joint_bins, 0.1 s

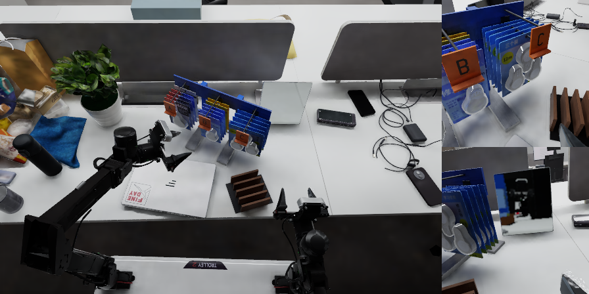R joints 5 2 2 3 0 6, 247 -287 188, 100 7 1, 7 -99 -12, 88. L joints -15 82 57 5 44 17, 379 83 247, 47 -84 -26, -87 -49 0, 87. Camera -103 -48 987, 54 0 -84, 3 -100 1

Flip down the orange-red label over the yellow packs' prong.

128 128 128 128 128 128 255 129 126 127 126 129 129 255
